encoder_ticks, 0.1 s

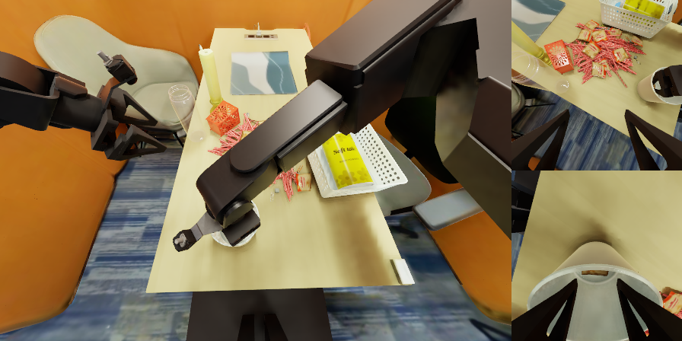R joints -86 -2 116 -116 -73 3 69, 313 64 59, 0 0 -100, 82 58 0, 58. L joints 67 -75 -73 119 82 -18 -50, 464 226 187, 29 -55 -79, -88 -47 1, 82. Torso joints 120. Base. Camera 221 24 443, 51 -2 -86, -2 -100 1
1072,2023,3363,726,1216,2079,2835,58,2813,1198,1214,3405,2981,1843,1477,82,120,0,0,2048

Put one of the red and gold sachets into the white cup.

1064,2029,3356,731,1206,2096,2836,52,2813,1198,1214,3405,2981,1843,1477,82,120,0,0,2048
